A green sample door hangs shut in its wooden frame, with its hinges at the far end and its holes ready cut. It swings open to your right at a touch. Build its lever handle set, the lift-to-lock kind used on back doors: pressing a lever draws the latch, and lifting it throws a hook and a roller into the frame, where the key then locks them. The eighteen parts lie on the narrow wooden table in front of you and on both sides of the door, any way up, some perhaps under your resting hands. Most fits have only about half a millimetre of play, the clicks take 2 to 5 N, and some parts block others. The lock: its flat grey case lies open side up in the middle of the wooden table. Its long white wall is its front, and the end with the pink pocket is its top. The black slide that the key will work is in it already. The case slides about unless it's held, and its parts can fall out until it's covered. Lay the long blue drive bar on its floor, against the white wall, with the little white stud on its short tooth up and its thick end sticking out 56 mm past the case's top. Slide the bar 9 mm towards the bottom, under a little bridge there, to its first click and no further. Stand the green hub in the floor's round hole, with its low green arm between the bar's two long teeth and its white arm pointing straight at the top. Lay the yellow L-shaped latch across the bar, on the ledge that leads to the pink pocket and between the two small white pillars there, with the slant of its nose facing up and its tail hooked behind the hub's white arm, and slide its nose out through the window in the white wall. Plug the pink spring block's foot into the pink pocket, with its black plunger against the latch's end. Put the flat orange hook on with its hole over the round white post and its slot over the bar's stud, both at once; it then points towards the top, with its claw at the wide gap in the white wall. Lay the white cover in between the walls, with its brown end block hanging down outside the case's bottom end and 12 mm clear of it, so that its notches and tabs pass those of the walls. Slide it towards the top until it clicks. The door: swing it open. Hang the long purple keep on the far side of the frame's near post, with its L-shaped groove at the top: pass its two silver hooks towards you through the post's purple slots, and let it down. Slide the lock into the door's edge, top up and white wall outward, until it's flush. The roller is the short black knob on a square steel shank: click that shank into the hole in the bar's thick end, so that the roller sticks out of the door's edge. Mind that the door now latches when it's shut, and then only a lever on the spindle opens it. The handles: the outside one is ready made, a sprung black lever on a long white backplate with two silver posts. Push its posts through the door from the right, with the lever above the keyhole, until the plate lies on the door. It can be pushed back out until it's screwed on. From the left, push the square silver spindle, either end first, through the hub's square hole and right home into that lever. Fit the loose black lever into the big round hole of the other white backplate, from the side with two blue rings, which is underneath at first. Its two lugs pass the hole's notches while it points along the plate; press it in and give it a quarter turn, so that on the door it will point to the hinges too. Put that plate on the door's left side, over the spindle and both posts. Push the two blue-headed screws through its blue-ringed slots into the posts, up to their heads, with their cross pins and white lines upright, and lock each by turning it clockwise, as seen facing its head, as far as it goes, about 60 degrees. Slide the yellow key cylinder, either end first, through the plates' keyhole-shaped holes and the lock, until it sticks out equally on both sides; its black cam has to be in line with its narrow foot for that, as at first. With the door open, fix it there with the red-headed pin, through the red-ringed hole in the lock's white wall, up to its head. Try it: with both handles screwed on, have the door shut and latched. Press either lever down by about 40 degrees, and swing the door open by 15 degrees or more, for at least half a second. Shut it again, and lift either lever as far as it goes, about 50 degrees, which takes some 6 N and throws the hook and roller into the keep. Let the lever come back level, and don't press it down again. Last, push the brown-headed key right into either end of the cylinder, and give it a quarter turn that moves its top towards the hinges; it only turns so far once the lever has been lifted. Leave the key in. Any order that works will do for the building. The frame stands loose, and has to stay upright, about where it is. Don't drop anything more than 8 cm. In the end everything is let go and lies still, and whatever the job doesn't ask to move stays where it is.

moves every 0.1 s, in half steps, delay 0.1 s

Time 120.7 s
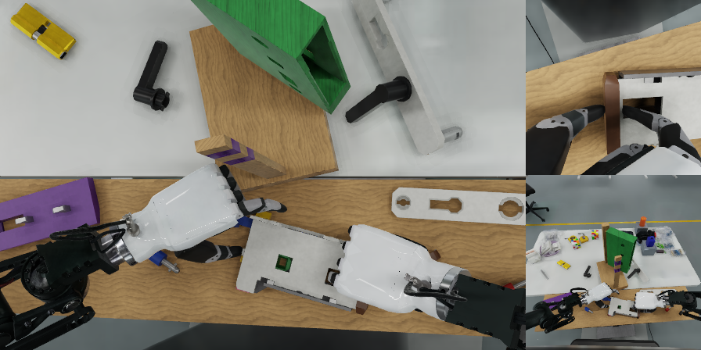C577 R487708234481597487406486529017e556616203 L456704252561578487569457558085e360640215

R488498501
R488498501
R486496501
R484496503
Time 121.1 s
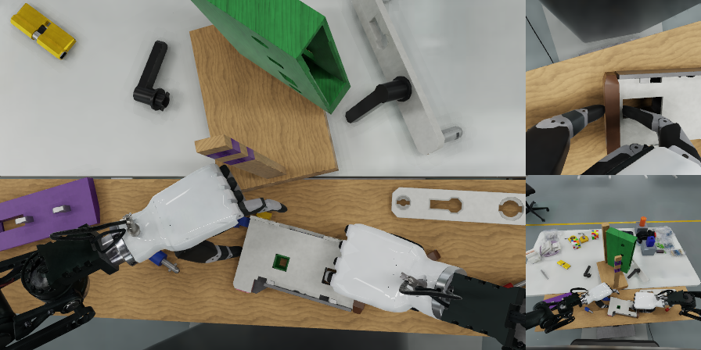C577 R486708234482597487405486529017e556616204 L456704252561578487569457558085e360640215

R482496504
R500500500500500500490
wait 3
R498500500500500500518 L496498498
R498500500500500500518 L492498501
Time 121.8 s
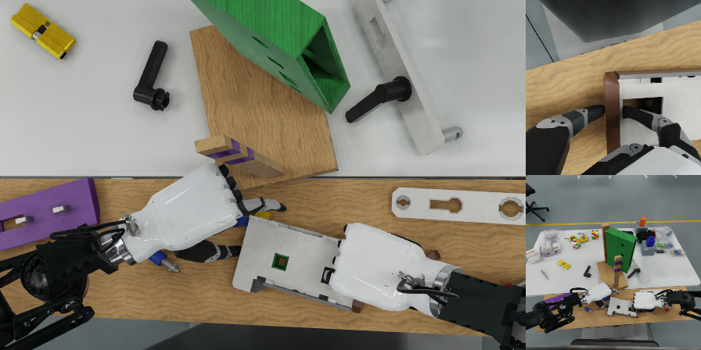C577 R486708235482598487405487529017e556616204 L456704252561578487569457558085e359639215

R498500500500500500513 L482484504
R500500500500500500505 L476472506
R500502498501498508500 L472466501e464484483
R500504498503498512500 L471468493e464484479
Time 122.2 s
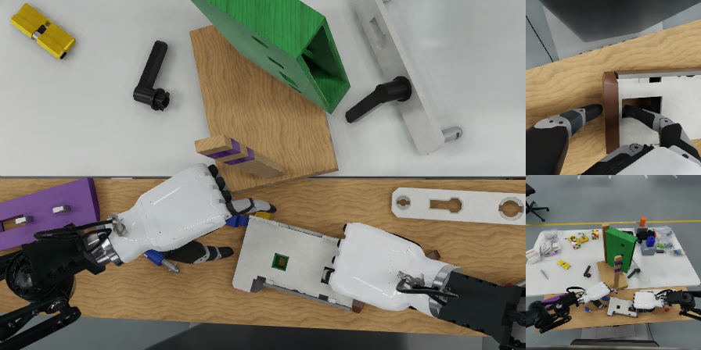C577 R485708235479597488406483528022e556617204 L452699251561578487569457558085e355637214

R502508498503498510500 L473474490
R500506496501498510500 L477480492
R500504498501500508500 L482484496
R502506498501500506500 L486488495
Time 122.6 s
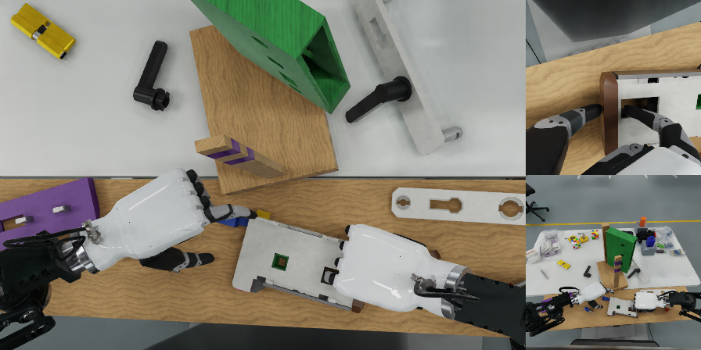C577 R485708235473596489407476527022e555619203 L448694249561578487569456558085e350634212

R502504498 L488490499
R502504498500498504500 L490492499
L490492499
R500504500500500504500e499514486 L490492499
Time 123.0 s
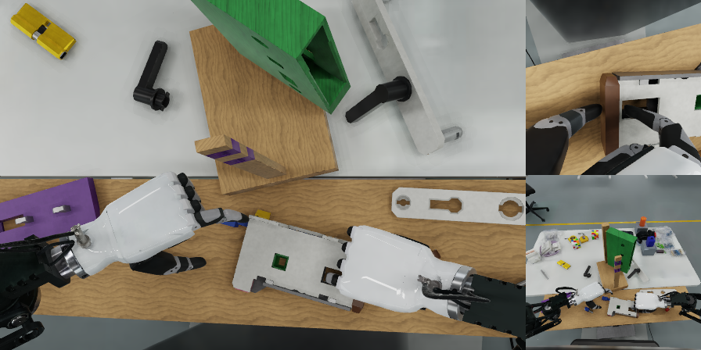C577 R485709234470595489407473526023e555621202 L446692248561578487569456558085e348632211

Re499516486 L490492501
R503510490498500500488 L492496501e495502488
R501508494498500500488 L496500502e497504488
R500504498500500500482
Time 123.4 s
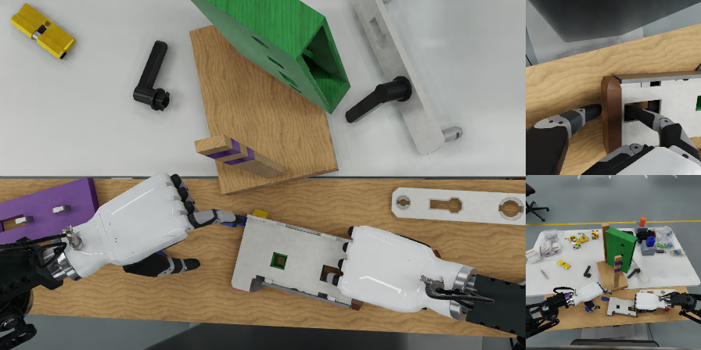C577 R485709234468594490408472526018e554622200 L445691248561578487569457558085e346632210

R500502500500500500486
R502502500500500500487
R502502500500500500487
R502502500500500500487
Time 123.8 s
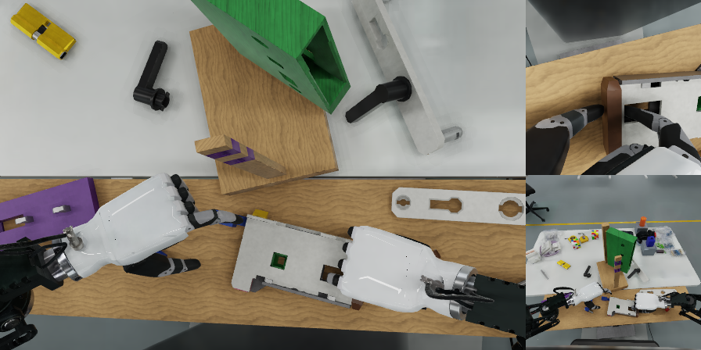C577 R485709234468594490408471525018e554623200 L445691248561578487569457558085e347632209

hold
hold
hold
hold
L492498501487492493460
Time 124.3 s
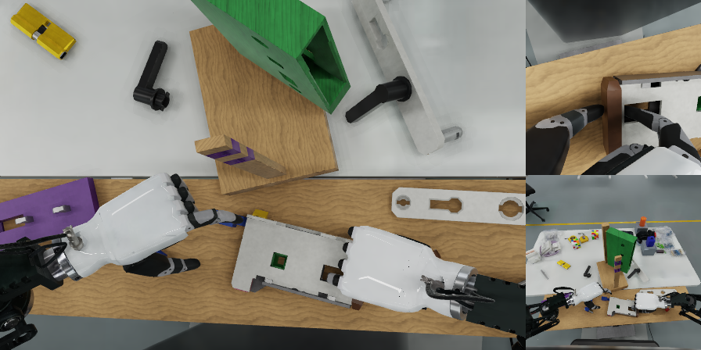C577 R485709234468594490408471526018e554623200 L445691248561578487569457558085e346632209

L486496501477482486460
L484500501472478484477
L486500499472480484494
L484498499472480484500
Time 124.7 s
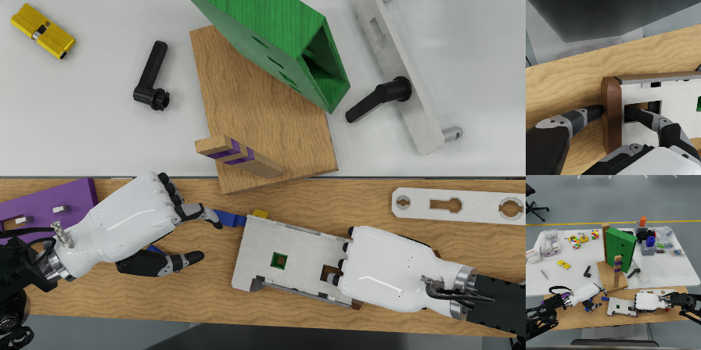C577 R485709234468594490408471526018e554623200 L442690249571568482555462575040e345633205

L484498499472480484500
L484498499472480484500
L484498499472480484500
L484498499472480484500
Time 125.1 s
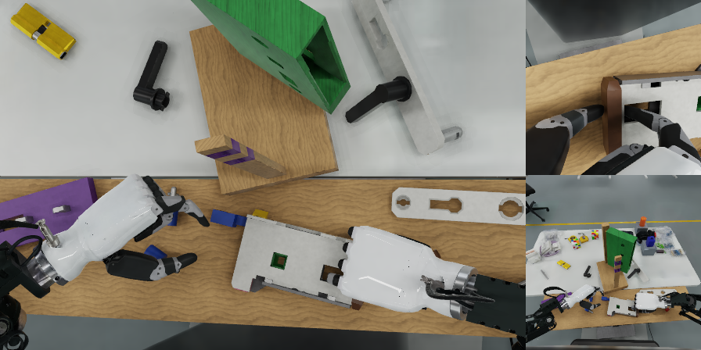C577 R485709234468594490408471526018e554623200 L439689250582555481538474589040e344633201

L486498499472480484500
L488496499472480484500
L488496497472480484500
L486496497472480484500
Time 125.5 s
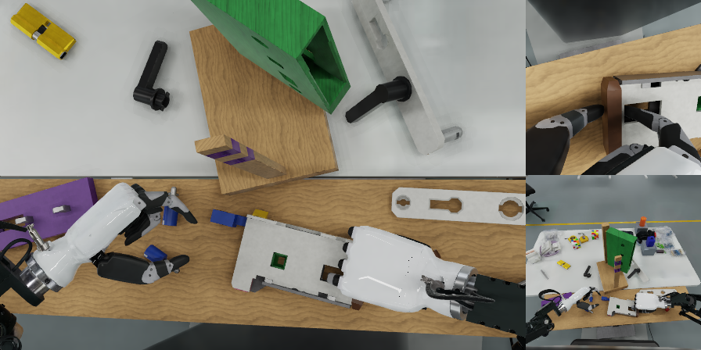C577 R485709234468594490408471526018e554623200 L436689250590541484522490597040e343634197

L486498499472480484500
L486498499472480484500
L486496499472480484500
Re501506492 L486496499472480484500e499504468
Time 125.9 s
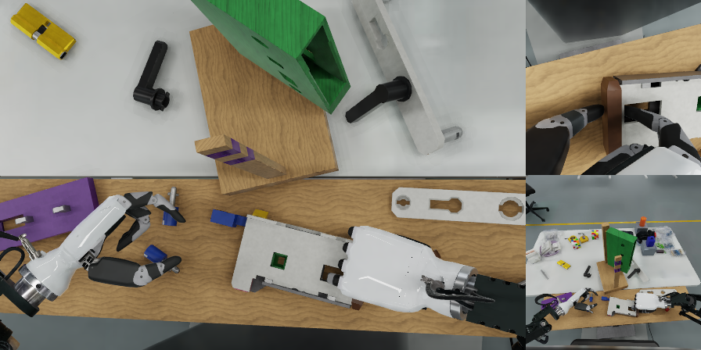C577 R485709234468594490408471526018e554623200 L432688251596527491507508599040e342634192

Re501506492 L486498499472480484500e499504468
L486498497472480484500
L488496497472480484500
L488496499472480484500
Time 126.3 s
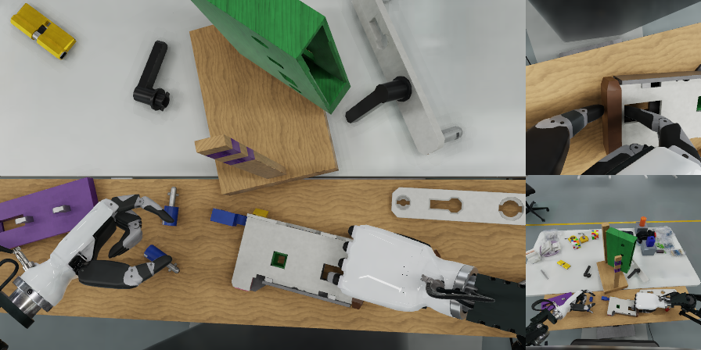C577 R485709235468594490408471526018e554623200 L429688251599515501494528596040e342634187

L486498499472480484500
L486498499472480484500
L488496497472480484500
L488496497472480484500
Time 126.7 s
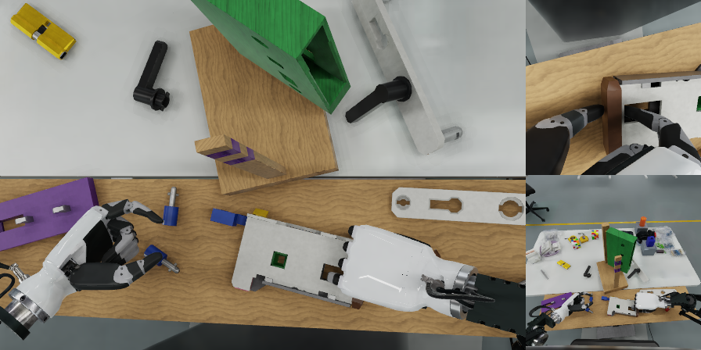C577 R485709235468594490408471526018e554623200 L425687252599505515485548586040e341633183

L486496499472480484500
L486496499472480484500
L486496499472482484500
L486496499472482484500
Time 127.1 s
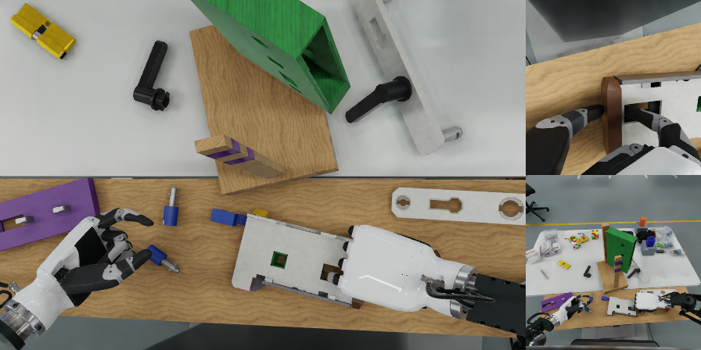C577 R485709235468594490408471526018e554623200 L422687252596497529480567572040e341632179

L486496499472480484500
L488496499472480484500
L488496499472480484500
L488496499472480484500
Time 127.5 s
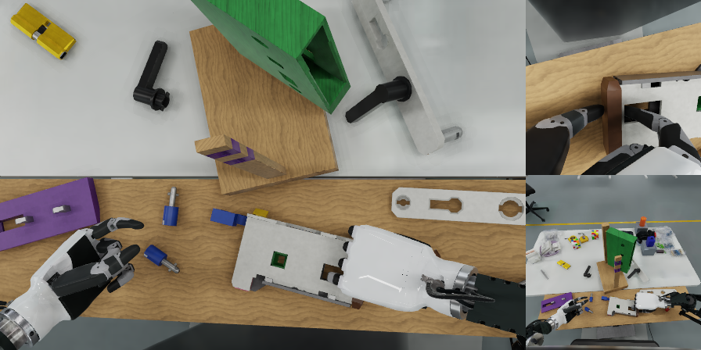C577 R485709235468594490408471526018e554623199 L418687252590494544479582553040e341631175

L488496497472480484500
R500474498 L488496499472480484500e506500475
R500448498 L488496499472480482500e506502477
R490428503502506502490 L488494499472480482500
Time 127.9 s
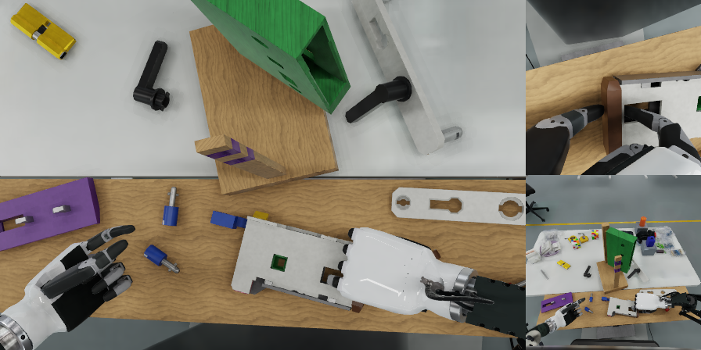C577 R485705233469594488407472526018e557621199 L415687252581494559484593532040e341631172

R481424508504514504490 L490494499474482484500
R484448503504508504490 L494496501485490491500
R472460503504514502490 L494496499483488491500
R452454506504526504490 L490496499475482486500
